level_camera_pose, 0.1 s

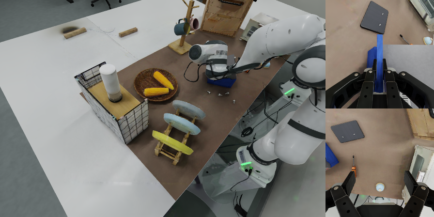R 656 375 1147, -9 100 1, 62 5 79, 88. L 373 636 818, 53 60 59, 82 -54 -19, 13. Camera 743, 6 83 55, 100 -8 0
R664594537491600501562505579088 L593659455553560559582446481013

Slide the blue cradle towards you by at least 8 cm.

L591655454549561562585449483000
